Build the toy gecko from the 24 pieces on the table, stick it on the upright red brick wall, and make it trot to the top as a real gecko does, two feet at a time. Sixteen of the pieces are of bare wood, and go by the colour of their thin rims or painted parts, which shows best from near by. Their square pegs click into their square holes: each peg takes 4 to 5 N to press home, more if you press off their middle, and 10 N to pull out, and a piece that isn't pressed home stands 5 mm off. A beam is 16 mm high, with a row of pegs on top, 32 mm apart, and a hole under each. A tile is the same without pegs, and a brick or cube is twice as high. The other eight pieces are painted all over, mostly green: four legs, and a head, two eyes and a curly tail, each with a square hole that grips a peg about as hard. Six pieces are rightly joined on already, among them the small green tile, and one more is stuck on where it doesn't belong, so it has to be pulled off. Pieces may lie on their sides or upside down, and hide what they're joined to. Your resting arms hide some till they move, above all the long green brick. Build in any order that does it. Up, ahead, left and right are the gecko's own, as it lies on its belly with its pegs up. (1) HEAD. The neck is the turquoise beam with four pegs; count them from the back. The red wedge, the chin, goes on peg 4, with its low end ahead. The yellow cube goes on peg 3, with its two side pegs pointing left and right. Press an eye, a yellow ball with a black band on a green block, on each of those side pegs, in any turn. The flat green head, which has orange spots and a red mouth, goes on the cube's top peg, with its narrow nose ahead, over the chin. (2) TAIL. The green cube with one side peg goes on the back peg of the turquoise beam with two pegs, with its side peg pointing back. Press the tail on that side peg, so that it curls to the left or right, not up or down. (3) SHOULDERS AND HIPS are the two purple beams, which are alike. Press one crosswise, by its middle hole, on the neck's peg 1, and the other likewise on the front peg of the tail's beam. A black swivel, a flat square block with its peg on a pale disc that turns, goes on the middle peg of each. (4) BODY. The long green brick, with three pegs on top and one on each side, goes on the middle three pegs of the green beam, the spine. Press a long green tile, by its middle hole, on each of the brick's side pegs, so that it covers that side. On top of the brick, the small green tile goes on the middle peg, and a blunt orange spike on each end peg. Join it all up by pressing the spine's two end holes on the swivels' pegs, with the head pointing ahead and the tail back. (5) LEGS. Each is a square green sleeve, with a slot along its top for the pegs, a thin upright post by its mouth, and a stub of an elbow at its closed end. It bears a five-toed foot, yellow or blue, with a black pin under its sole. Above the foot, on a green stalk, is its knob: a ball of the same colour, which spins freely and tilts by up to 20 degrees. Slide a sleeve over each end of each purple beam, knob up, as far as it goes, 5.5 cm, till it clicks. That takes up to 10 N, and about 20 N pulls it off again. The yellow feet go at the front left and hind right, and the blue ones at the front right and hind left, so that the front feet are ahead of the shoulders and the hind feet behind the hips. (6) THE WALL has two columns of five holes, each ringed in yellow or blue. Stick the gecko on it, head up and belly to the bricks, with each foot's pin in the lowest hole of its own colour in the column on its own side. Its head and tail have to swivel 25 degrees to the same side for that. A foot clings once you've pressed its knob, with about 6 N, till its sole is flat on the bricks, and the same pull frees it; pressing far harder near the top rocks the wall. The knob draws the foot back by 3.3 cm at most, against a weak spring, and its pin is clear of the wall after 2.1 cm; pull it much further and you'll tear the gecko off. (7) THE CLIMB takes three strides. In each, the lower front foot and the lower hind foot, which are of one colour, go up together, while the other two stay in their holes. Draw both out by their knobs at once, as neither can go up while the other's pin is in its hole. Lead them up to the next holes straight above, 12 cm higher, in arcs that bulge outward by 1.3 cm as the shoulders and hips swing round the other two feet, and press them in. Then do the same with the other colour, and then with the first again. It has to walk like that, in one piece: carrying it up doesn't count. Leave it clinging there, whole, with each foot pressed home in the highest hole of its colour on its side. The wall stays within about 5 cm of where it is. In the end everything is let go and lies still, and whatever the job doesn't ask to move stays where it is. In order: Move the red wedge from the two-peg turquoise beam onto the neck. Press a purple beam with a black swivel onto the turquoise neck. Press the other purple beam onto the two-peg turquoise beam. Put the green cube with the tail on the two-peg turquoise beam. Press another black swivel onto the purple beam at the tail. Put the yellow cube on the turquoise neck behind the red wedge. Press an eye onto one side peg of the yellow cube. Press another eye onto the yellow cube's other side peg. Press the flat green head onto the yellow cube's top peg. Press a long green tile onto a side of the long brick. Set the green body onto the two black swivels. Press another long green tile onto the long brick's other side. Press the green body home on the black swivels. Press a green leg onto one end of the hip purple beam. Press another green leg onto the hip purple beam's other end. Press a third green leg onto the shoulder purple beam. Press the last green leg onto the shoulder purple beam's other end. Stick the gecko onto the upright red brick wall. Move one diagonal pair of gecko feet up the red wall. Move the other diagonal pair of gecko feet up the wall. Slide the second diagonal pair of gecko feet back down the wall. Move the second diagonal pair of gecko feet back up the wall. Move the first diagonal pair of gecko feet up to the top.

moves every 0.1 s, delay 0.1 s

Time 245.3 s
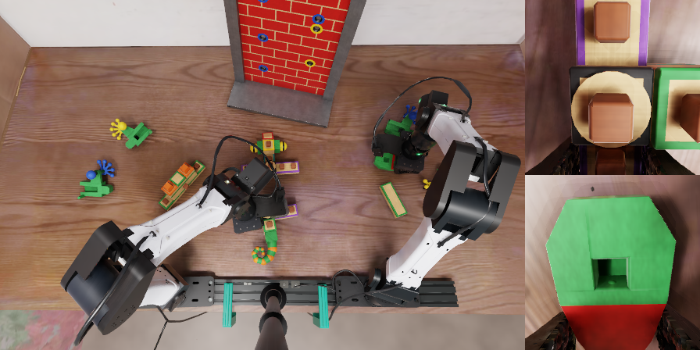C570 R594718337500600499524501597046 L494710298522598503514500401031

L513499504501507495490
L511501502500504496490
L510503501500502497490
L508504500499502497490
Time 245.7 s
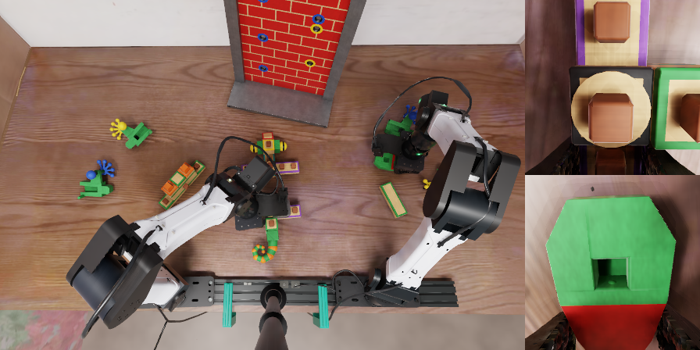C570 R594718337500600499524501597046 L496712300525597504508502400031

L506503498
L505501496
L505499497
L505499497
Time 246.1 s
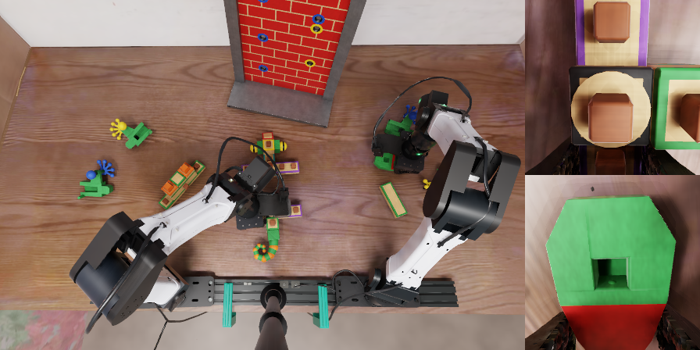C570 R594718337500600499524501597046 L496713300525597504507502400031

L505499497
L505499497
L505499497
L505498497
L505498498
L504499498
L503499499
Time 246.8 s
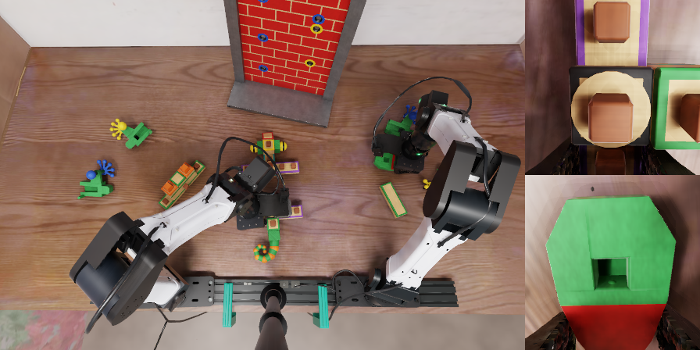C570 R594718337500600499524501597046 L497713300526597503507501400031

L503499499
L503499499
L503499499
L503499499
L503499499
L503499500
L502499500
L502498501
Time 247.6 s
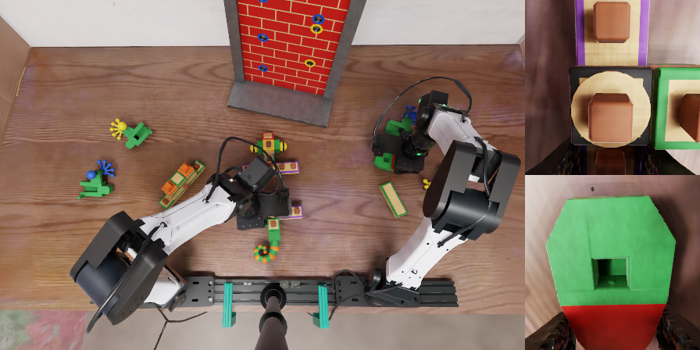C570 R594718337500600500524500597046 L497713300526596502506500400031

L502498501
L502498501
L503501503
L505503504501499500490
L505503504
L503502503
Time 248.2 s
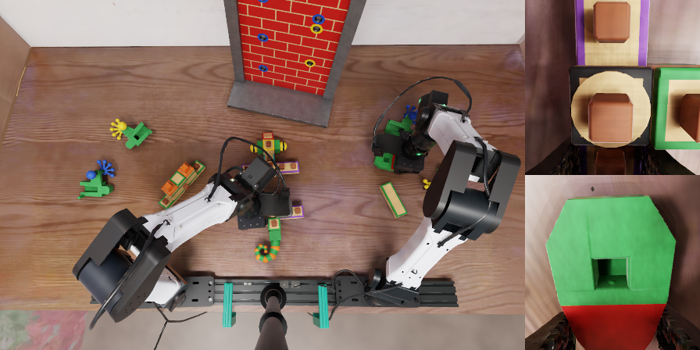C570 R594718337500600500524500597046 L497714300527596502506500400031

L502502502
L501502501500499501490
L500503499
L499504499
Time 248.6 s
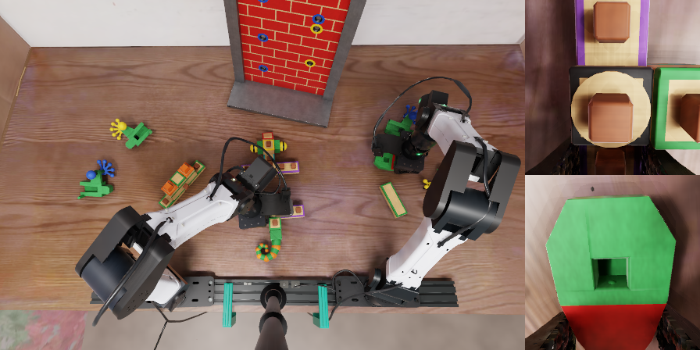C570 R594718337500600500524500597046 L498715301527596502506500400031

L499504499499499502490
L499504498
L499504498
L499504498
L499504498
L499504498
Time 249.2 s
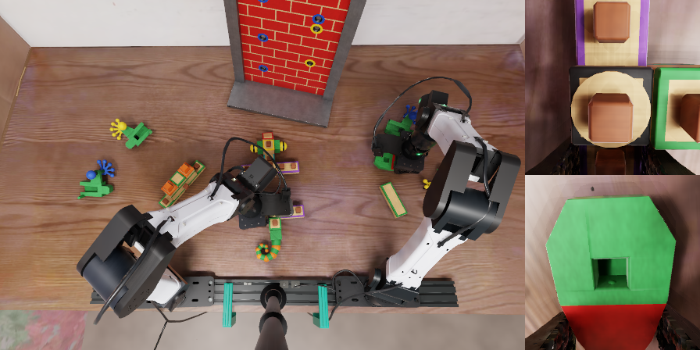C570 R594718337500600500524500597046 L498715301527596502506500400031

L499503498
L498503498
L499503499
L498503499
L498503499
L499503498
L499503498
L499503499
L499503499
L499503499
R500485500 L498503499499500502523
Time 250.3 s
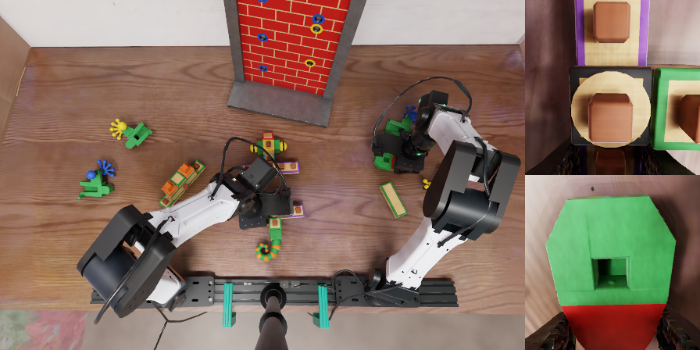C570 R594718337500600500524500597046 L498715301527596502507500400031

R499470500 L499503499499500502523
R500466503 L499501499500500502514
R496465511510497504490 L500498501
R488468508513495510490 L500497501
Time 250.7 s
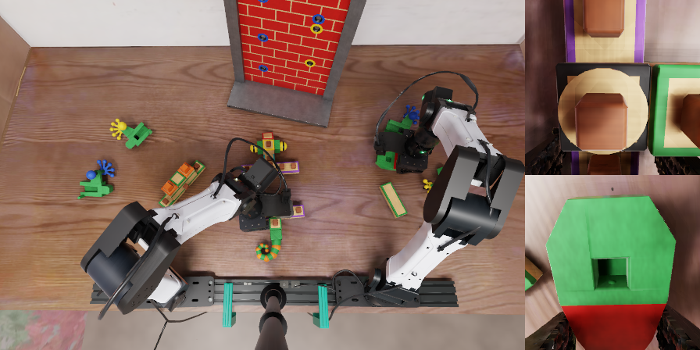C570 R594711336499600499524501597046 L498717300525597500507498400052

R480473504514493515490 L495483502
R473478500514491517490 L490469501
R474489497509491515490 L494463507504500498500
R471489498510491516490 L493456514505496494523
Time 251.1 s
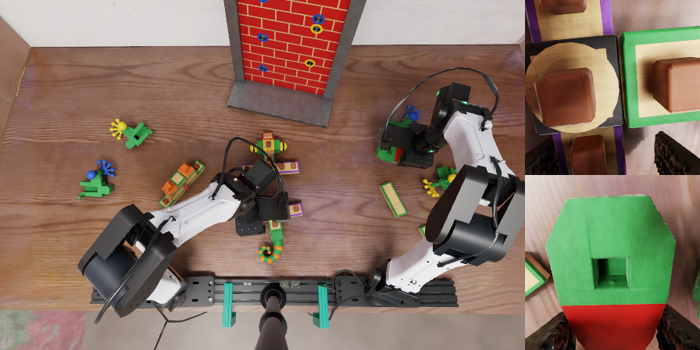C570 R589701337485598515520488597046 L494713296521598496507494400052

R468488499512491518490 L485456513501493493523
R473489499510493515490 L487465510501494494511
R469487499511492516490 L493467511500491491500
R464486499512491517490 L493467509496488490500
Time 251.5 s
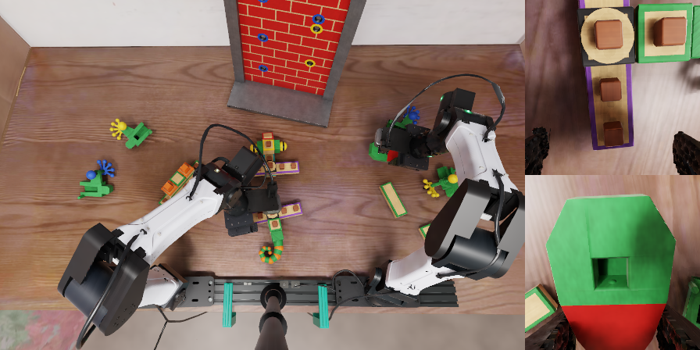C570 R582698337473593523516481597046 L489705298523597495515491401075

R457484497514490520490 L491464510493483489500
R454482498515490521490 L495462512492481488500
R451481496515489522490 L497462512492480488500
R448481496515489523490 L498463512491480489500
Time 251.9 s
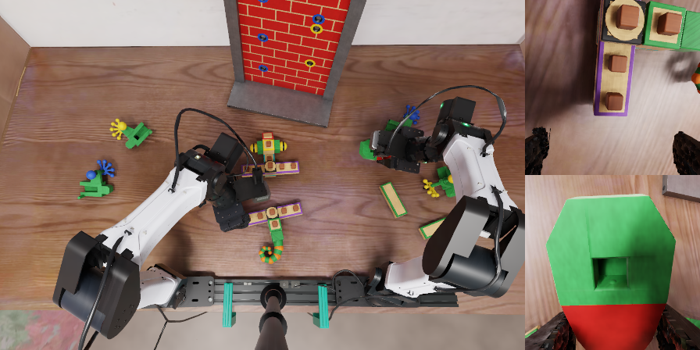C570 R573693336456583535514468594046 L484698299531594488531478407075

R445480495515488523490 L499464512491480489500
R444480494514488524490 L499466513490480489500
R445480492512489524490 L499469513489480490500
R445480491510490525490 L500470514488480490500
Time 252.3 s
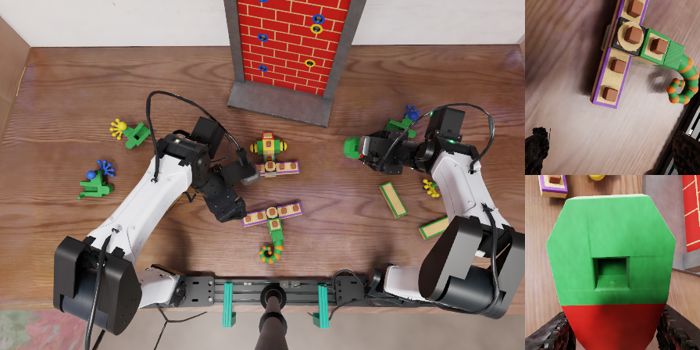C570 R559687337438565545511450586046 L482689301541590484547464419075

R460486490504493520490 L502477511492486492500
R461488489502493519490 L502477512492486492500
R460488490504492519490 L501475511490484493500
R457488488503491519490 L500471515488482492500
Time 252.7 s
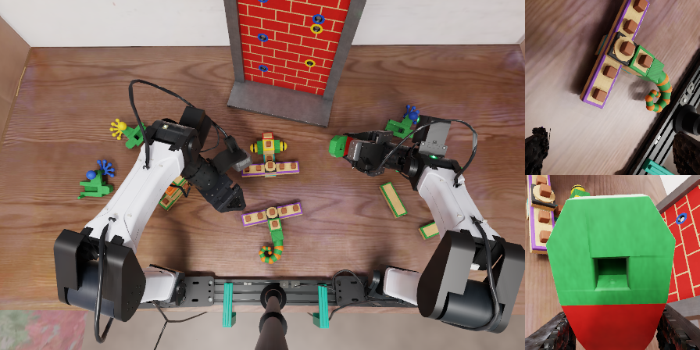C570 R547682337426546549513438578046 L482684304550584480557451434075

R459489486500492519490 L501470516487481491500
R463491487498493518490 L501471517487481491500
R466494487496493517490 L502472517486480491500
R469497488494494516490 L503471518487480490500
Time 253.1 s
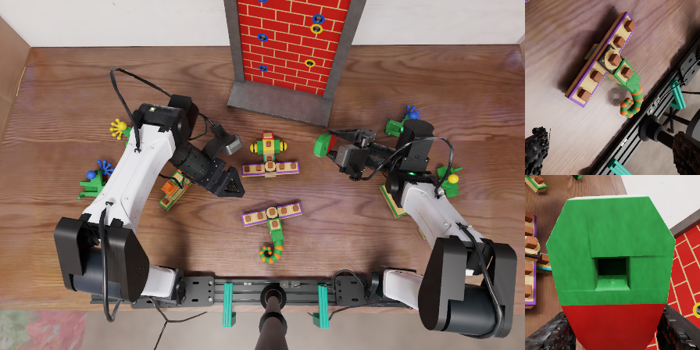C570 R535676336416526548516428568046 L481677307559577477564438455075

R471500489493494514490 L503471518488480489500
R473505490491494513490 L504470519490481486500
R474507492491494512490 L504469519491481483500
R474507494492494512490 L506469519491482482500
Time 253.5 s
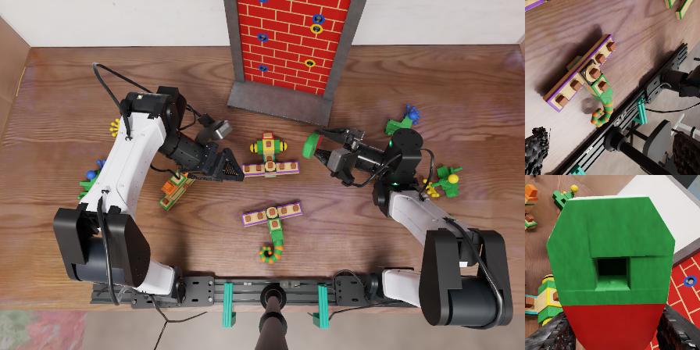C570 R526670334410509543521423560046 L482670313572566480563425479075

R474507495492495512490 L507468520490483481500
R474507496490496510490 L508469520489484480500
R475506497489497508490 L508470520488484480500
R484507501490500505490 L509471520486485481500
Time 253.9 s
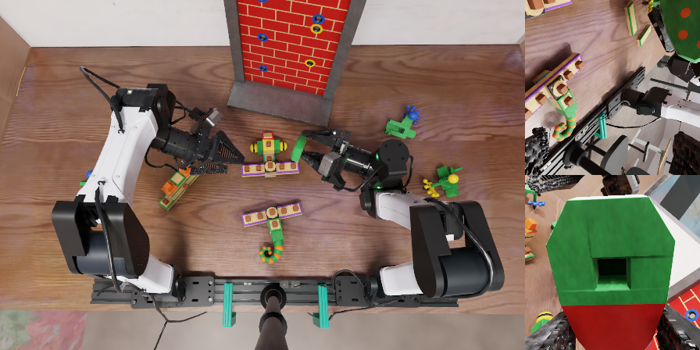C570 R518667331407499536524423559046 L484665317584552485553415496075

R492509504491502503490 L510471520484487482500
R497510505492503502490 L510475518481488485500
R497510504494502501490 L509478517479489488500
R496510504494502501490 L509481513478490493500
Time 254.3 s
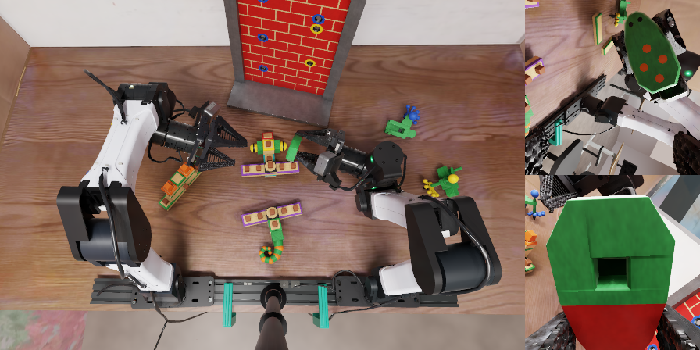C570 R516667331406497535526426562046 L487661322592537487539410519075

R496511503494501501490 L509483511477491496500
R496511503494501500490 L509486509476492500500
R497511503494501500490 L510489508475493501500
R497510503495501500490 L513492507476493500500
